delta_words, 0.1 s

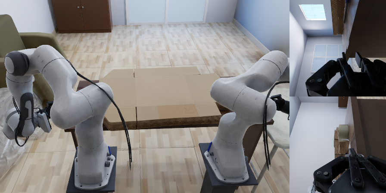R 753 875 1146, -75 2 66, 2 100 0, 1. L -511 894 1108, 67 0 74, 0 100 0, 30. Camera 895, 0 60 80, 100 0 0

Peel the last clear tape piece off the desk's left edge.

R right 2 away 2 tipright 1 close 1 L right 1 up 1 near 1 tipaway 0 close 1
